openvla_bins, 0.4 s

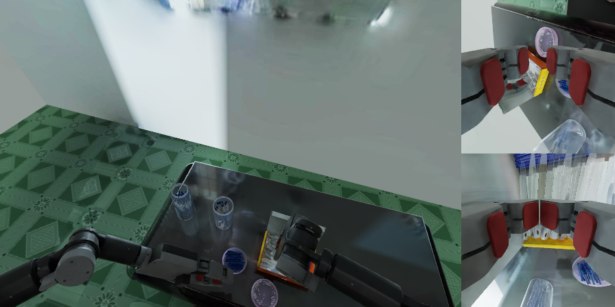R 195 366 867, 4 47 88, -47 79 -40, 5. L -14 391 684, 77 46 45, -64 49 59, 33. Base. Camera 927, 1 -67 -74

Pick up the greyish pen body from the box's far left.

128 130 129 128 128 128 9 128 128 128 128 128 128 82 128 128 128
